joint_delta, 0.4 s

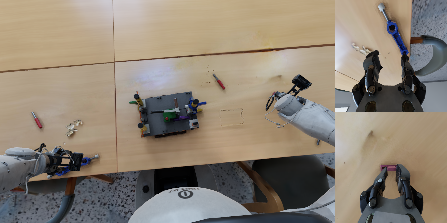R joints 14 -30 -59 -77 68 30 -15, 447 -590 33, 42 -46 -78, -74 -67 0, 23. L joints -54 -56 122 -113 58 -4 14, 225 490 118, 0 0 -100, -98 20 0, 56. Camera 238 32 909, 20 -2 -98, -9 -100 0

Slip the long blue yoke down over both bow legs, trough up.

R500500500500500500500477 L521566516531443493502499
